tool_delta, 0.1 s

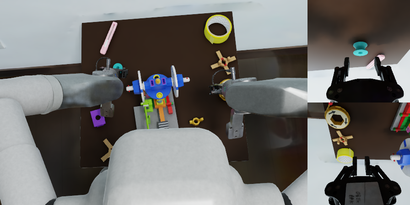R 200 1085 369, -5 92 38, -99 1 -15, 15. L -132 1232 480, 5 86 50, -99 0 11, 49. Camera 1291, 0 96 28, 100 0 0

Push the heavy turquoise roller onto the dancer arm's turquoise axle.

R508487502500500500499 L500500500500500500501
